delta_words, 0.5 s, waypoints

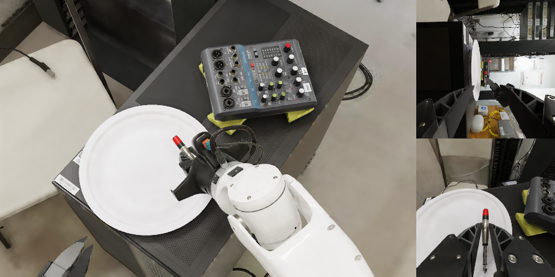R -32 849 370, -45 65 61, 79 -2 61, 12. L -201 844 199, 49 1 87, 0 -100 1, 50. Camera 902, 0 90 43, 100 0 0

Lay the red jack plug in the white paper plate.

R left 60 down 20 near 2 ccw 11 close 12 L right 0 tipaway 0 open 1
